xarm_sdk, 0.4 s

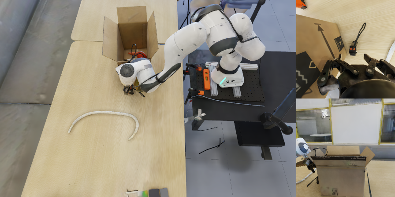R 631 141 108, 9 -34 -94, 14 93 -33, 84. Camera 459 793 1175, 3 -46 -88, -100 -7 0
arm.set_servo_cartesian([631.5, 140.7, 107.5, -160.6, 7.5, 174.1])
arm.set_gripper_position(850)

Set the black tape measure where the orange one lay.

arm.set_servo_cartesian([635.0, 150.8, 88.3, -161.0, 8.2, 174.3])
